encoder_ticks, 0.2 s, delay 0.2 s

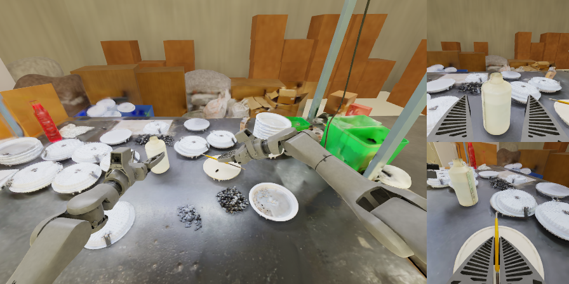R joints -34 -28 -33 -79 16 -35 46, 537 -6 73, 42 71 -57, 85 -52 -1, 8. L joints 91 26 -9 -125 -29 26 4, 470 302 156, 98 -8 -20, -8 -100 1, 119. Base. Camera -119 25 586, 84 0 -54, 0 -100 -1
1659,1730,1678,1151,2233,1646,2568,8,3088,2340,1945,622,1718,2339,2088,119,0,0,2048

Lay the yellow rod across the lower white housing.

1666,1742,1671,1187,2227,1672,2568,0,3088,2340,1945,622,1718,2339,2088,120,0,0,2048
